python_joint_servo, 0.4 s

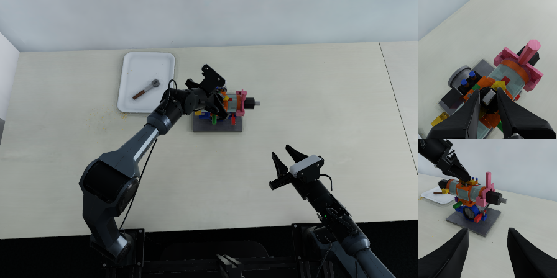R joints 17 46 -6 -32 -26 30, 231 -182 206, 87 42 -25, 43 -90 -1, 42. L joints -34 109 -87 -19 31 28, 425 -11 189, 48 -52 -71, -73 -68 1, 23. Camera -5 42 993, 34 -2 -94, -3 -100 1
right.servo_j([0.304, 0.806, -0.101, -0.553, -0.445, 0.529])
right.gripper.move(0.042)
left.servo_j([-0.587, 1.895, -1.511, -0.336, 0.546, 0.489])
left.gripper.move(0.023)

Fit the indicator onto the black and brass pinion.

left.servo_j([-0.587, 1.895, -1.508, -0.337, 0.539, 0.490])
left.gripper.move(0.037)
